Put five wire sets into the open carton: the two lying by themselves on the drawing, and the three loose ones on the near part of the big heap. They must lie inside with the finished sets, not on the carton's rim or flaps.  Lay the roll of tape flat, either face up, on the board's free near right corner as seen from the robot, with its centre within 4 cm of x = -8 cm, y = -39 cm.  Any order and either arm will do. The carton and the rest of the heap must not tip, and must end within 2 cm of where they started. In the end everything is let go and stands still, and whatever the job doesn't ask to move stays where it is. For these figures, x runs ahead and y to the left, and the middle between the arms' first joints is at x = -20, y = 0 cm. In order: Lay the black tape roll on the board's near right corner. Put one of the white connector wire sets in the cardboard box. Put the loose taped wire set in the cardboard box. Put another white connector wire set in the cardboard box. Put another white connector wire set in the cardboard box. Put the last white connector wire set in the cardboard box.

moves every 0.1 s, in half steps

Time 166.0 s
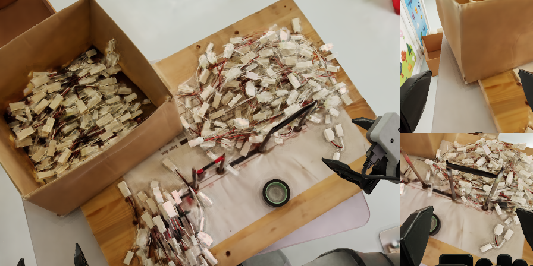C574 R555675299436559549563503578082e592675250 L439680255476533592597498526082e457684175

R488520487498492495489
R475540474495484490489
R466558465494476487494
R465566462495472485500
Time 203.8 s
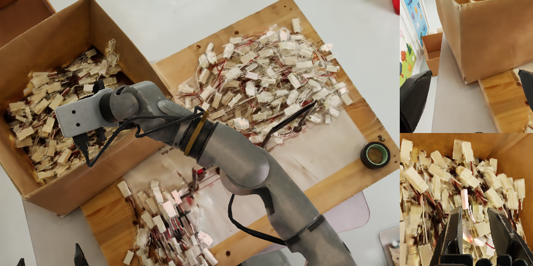C574 R442688314426567507473460588025e515659284 L439680255476533592597498526082e457684175

R536420506494508492500
R554416508491512490500
R561440507488512492500
R565458508486512491500
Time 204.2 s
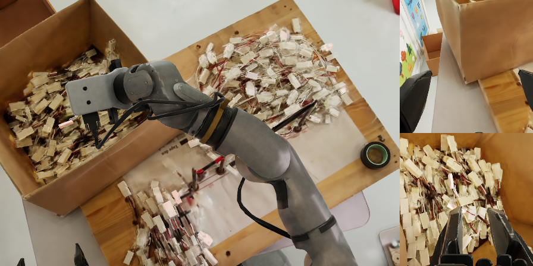C574 R453675318431572511478464591025e521651286 L439680255476533592597498526082e457684175

R538472494490504492500
R542474500493506495500
R554474510494508494500
R567470513494510494500
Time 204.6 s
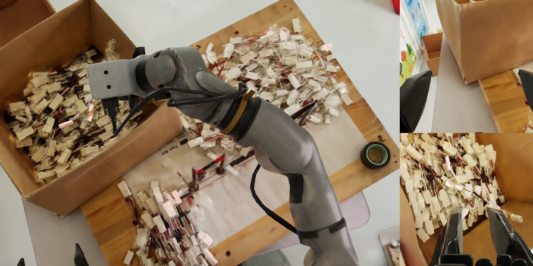C574 R463670321435575513483469593025e528648288 L439680255476533592597498526082e457684175

R543480505495504496500
R549480506495506496500
R552478508496508494500
R572472519496514494500
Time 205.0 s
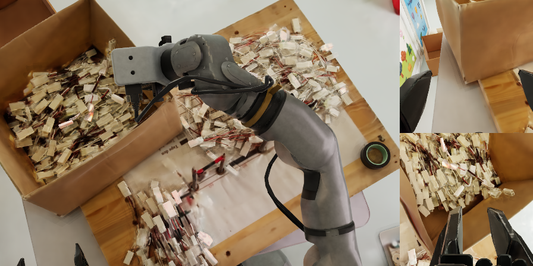C574 R473667324438577515488471595025e534645289 L439680255476533592597498526082e457684175

R546484508495508496500
R549494506496510494500
R558498510496514492500
R573500515497520490500e543504505
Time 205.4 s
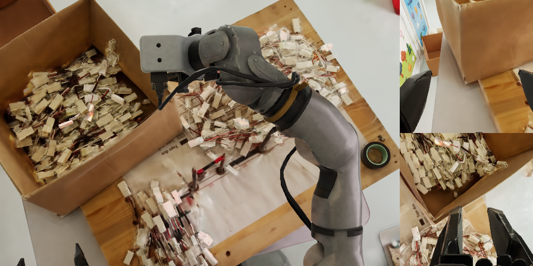C574 R483666326442580518494474596025e540643289 L439680255476533592597498526082e457684175

R546500508498512495500e527506503
R544512507499510496500
R552524508499510497500
R566536512499514496500
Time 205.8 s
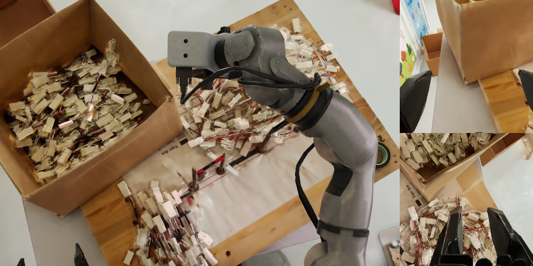C574 R496670330450583524504475597025e548645290 L439680255476533592597498526082e457684175

R539522503498508499500
R532524499498504499500
R543530505498506499500
R557540507498508499500
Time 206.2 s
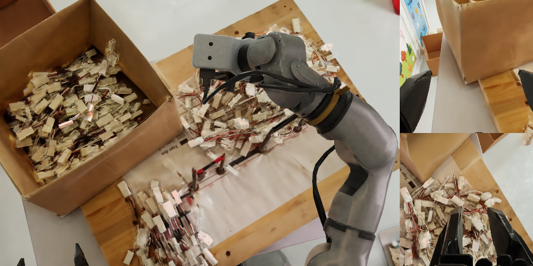C574 R506676331454585526510476597025e556648289 L439680255476533592597498526082e457684175

R533524503
R533524503499500502500
R540528508500502500500
R553536512
